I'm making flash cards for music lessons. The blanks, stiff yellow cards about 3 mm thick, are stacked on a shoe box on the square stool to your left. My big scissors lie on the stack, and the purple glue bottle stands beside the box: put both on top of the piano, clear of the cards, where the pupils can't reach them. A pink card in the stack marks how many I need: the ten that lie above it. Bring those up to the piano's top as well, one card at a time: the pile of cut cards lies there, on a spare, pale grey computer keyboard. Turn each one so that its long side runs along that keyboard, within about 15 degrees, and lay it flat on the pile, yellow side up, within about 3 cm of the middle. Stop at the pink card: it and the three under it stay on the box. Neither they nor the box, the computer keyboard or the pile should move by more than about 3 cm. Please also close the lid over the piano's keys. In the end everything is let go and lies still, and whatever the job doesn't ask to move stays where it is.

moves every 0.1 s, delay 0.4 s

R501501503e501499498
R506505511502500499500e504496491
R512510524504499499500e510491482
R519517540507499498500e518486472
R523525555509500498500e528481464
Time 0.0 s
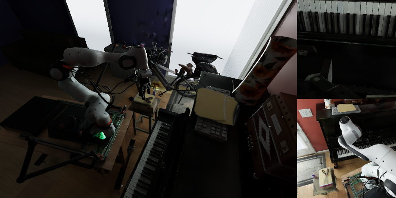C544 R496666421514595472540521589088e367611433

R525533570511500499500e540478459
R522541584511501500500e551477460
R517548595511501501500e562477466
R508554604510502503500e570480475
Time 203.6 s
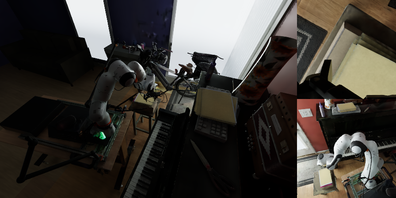C544 R505761505501600497401501484089e455618434

R496496496
R498495496
R499495498
R499496499
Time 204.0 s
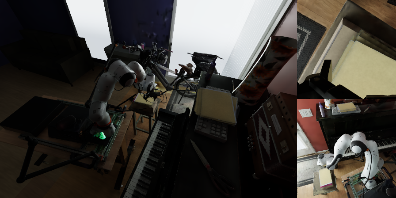C544 R504761506500600499401500484089e455618433

hold
hold
hold
hold
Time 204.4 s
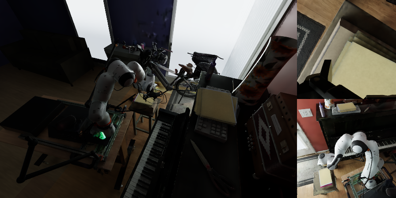C544 R504760505500600500401500484089e454617432

R501502501
R501502501
R501502501
R501502501
R501502501
R501502501
R503516502500498501500e513511504
R504546503500494501500e530528511
R503561504500491500500e539538515
R503553506500493500500e535535513
R503536508500496501500
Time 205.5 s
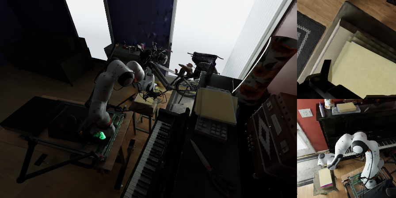C544 R503759505501600500401501484089e454617432

R507517508
R509505508
R508501505
R506501504
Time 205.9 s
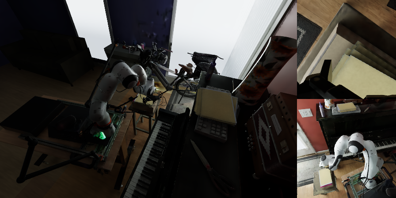C544 R502772504499600500403499478089e460623435

R504502502
R502503501
R501503499
R500502499
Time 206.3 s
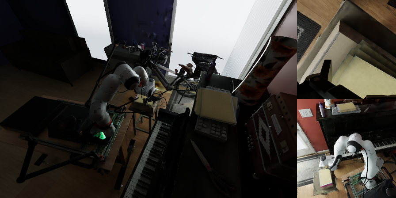C544 R503774505499600500403499477089e463626435

hold
hold
R500499498
R500498499
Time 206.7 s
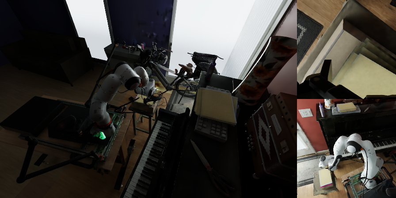C544 R504775506500600500403500476089e463626436

hold
hold
hold
hold
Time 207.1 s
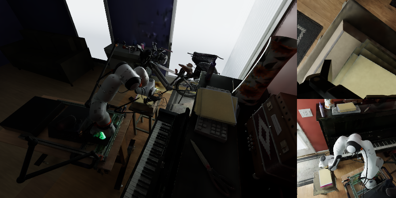C544 R504775506500600500403500477089e463627436

hold
Re499498499
R499499499500497500500e499498499
R499499499500493500500e499498499
R499499499500488500500e499498499
R499499499500483500500e499498499
R500499499500479500500e499498499
R500499499500475500500e499498499
R500499498501471500500e499498499
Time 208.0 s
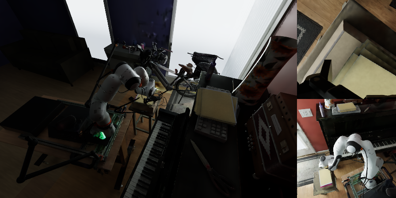C544 R504775506500600500403500474089e463627436

R500499498501468500500e499498499
R500499498501466500500e499498499
R500499498501464500500e499498499
R500499498501463500500e499498499
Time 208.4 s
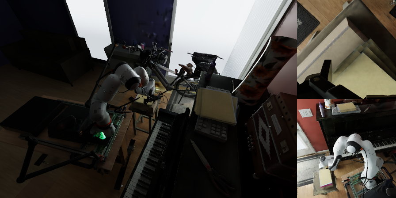C544 R504775506500600500410500456089e463627436

R500499498501461500500e499498499
R500499498501460500500e499498499
R500499498501460500500e499498499
R500499498501460500500e499499499
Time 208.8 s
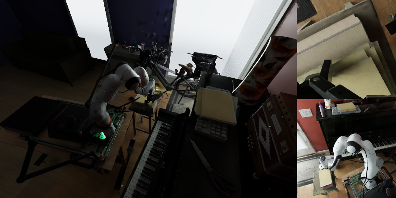C544 R504775506500600500429500429089e463627436

R499499498501460500500e499499499
R499499498501460500500e499499499
R499499498501461500500e499499498
R499499498501463500500e499499498
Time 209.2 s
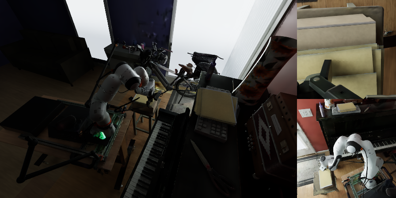C544 R504775506500600500462500408089e463627436

R499499498501465500500e499499498
R499499498501467500500e499499498
R499499498501469500500e499499498
R499499498501472500500e499499498
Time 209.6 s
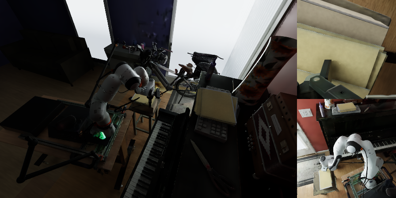C544 R504775506500600500499500400089e463627436

R499499498501475500500e499499498
R499499498501479500500e499499498
R499499498501483500500e499499498
R499499498501488500500e499499498
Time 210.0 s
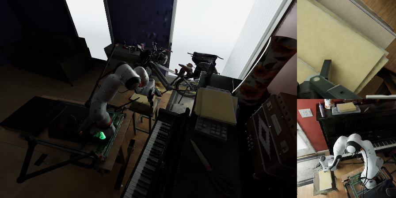C544 R504775506500600500531500405089e463627436

R499499498501492500500e499499498
R499499498501495500500
R499499498501496500500
R499499498
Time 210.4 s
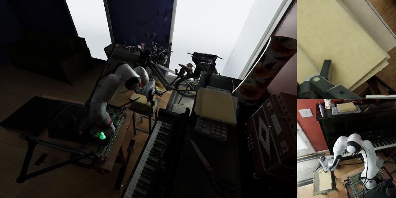C544 R504775506500600500548500412089e463627436

R499499498
R499499498
R499499498
R499499498
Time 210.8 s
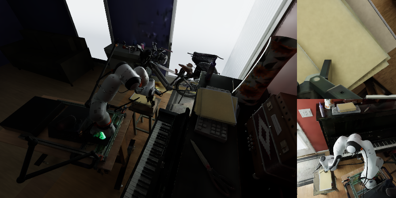C544 R504775506500600500551500414089e463627436

R499499499
hold
hold
R499500501
